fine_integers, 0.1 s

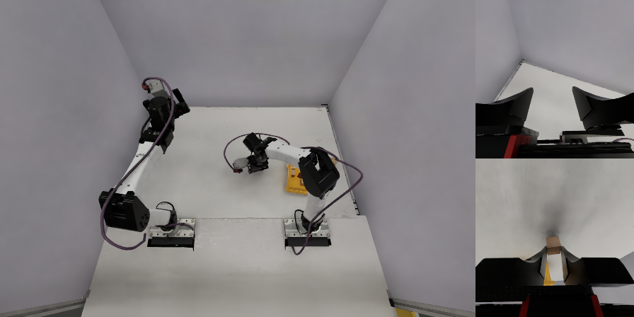R 300 -110 52, 11 12 -99, 93 33 15, 31. L 439 287 341, 96 19 -19, 23 -94 24, 92. Camera -170 12 967, 49 0 -87, 0 -100 0
29974,-11011,5240,17833,25452,2605,3078,43898,28708,34083,23442,5170,19728,9240

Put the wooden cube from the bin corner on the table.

30147,-11134,3860,17867,25456,2573,1948,43896,28713,34104,23426,5173,19742,9240
